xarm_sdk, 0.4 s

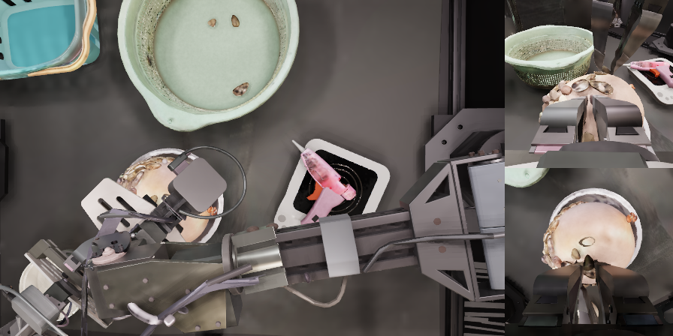R -61 44 169, 13 13 -98, -70 -69 -18, 11. L -85 95 155, 72 -63 -28, -66 -75 -1, 2. Camera 22 -132 689, -3 8 -100, 0 -100 -8
right.set_servo_cartesian([-61.2, 43.8, 168.9, -169.5, -0.1, -45.4])
right.set_gripper_position(148)
left.set_servo_cartesian([-84.8, 95.2, 154.6, -178.9, -73.9, -42.3])
left.set_gripper_position(23)

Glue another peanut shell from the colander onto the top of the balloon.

right.set_servo_cartesian([-60.9, 41.8, 152.9, -169.8, -0.5, -45.4])
right.set_gripper_position(71)
left.set_servo_cartesian([-84.8, 95.2, 152.1, -179.5, -74.1, -41.8])
left.set_gripper_position(37)
